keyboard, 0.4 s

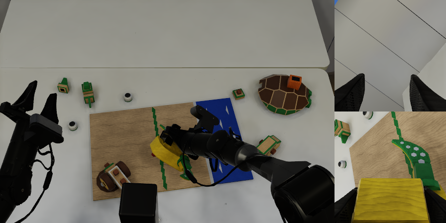R 18 956 581, -51 69 52, 74 65 -14, 60. L -272 707 549, 16 -15 98, 59 81 3, 45. Camera 1082, 0 82 58, 100 0 0

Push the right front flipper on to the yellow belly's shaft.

R> d3 f20 s2 i10 l13 x40 L> d1 f3
